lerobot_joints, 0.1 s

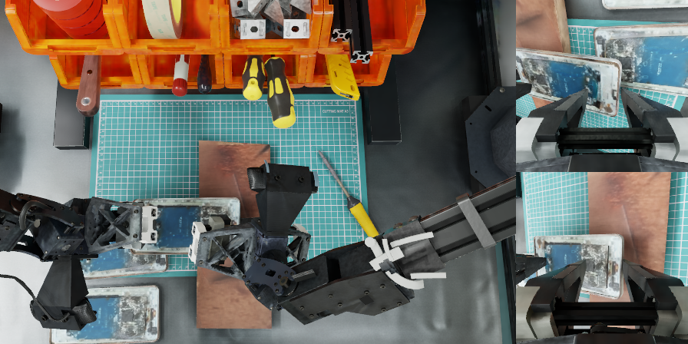R joints 26 27 3 -39 57 143, -114 10 75, 41 36 -84, -1 -92 -40, 42. L joints -26 -1 45 25 27 43, -116 145 59, 1 -40 -92, 1 92 -40, 40. Camera -151 -9 689, 18 -4 -98, -2 -100 3
{"right_j1.pos": 26.3, "right_j2.pos": 27.0, "right_j3.pos": 2.7, "right_j4.pos": -38.8, "right_j5.pos": 56.8, "right_j6.pos": 143.2, "right_grip.pos": 75, "left_j1.pos": -26.4, "left_j2.pos": -0.8, "left_j3.pos": 44.9, "left_j4.pos": 25.2, "left_j5.pos": 27.1, "left_j6.pos": 43.1, "left_grip.pos": 70}

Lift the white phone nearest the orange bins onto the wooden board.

{"right_j1.pos": 30.1, "right_j2.pos": 24.7, "right_j3.pos": 8.2, "right_j4.pos": -40.2, "right_j5.pos": 56.9, "right_j6.pos": 149.1, "right_grip.pos": 75, "left_j1.pos": -25.4, "left_j2.pos": 4.2, "left_j3.pos": 36.4, "left_j4.pos": 22.8, "left_j5.pos": 28.1, "left_j6.pos": 46.8, "left_grip.pos": 69}
